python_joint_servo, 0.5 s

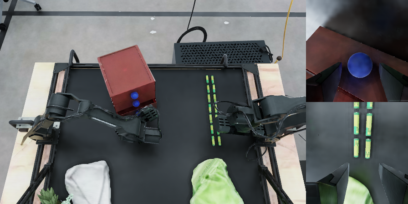R joints 4 48 36 -62 1 93, -8 -297 112, 0 29 -96, 0 -96 -29, 36. L joints -4 124 79 -47 -47 52, 94 73 45, 73 -5 -68, -35 83 -43, 46. Camera -309 -5 1037, 42 1 -91, 1 -100 -1
right.servo_j([0.073, 0.839, 0.626, -1.074, 0.019, 1.627])
right.gripper.move(0.036)
left.servo_j([-0.078, 2.159, 1.378, -0.817, -0.824, 0.902])
left.gripper.move(0.046)

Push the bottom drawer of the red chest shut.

right.gripper.move(0.037)
left.servo_j([-0.031, 2.124, 1.317, -0.745, -0.830, 0.968])
